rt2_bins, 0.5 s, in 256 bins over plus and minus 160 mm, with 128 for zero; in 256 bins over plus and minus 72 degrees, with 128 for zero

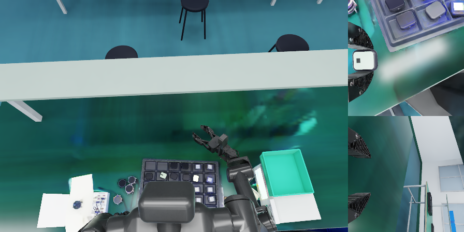R 484 -182 194, 75 63 -22, 62 -78 -9, 60. L 41 245 58, 10 -19 -98, -88 44 -17, 37. Camera 30 -19 1410, 42 -2 -91, -7 -100 -1

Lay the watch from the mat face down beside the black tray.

0 79 155 133 137 126 160 112 197 55 168 89 99 112 195
